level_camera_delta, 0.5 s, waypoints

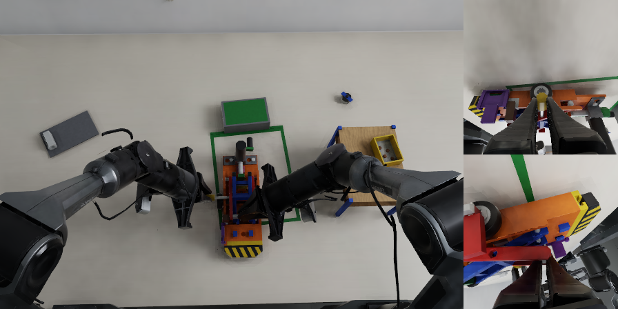R 29 783 214, -72 67 -20, 2 -27 -96, 6. L -57 791 255, 48 88 2, -3 -1 100, 12. Camera 850, 0 91 41, 100 0 0

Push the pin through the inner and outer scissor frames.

R500500500500500500494 L516500500500500500488
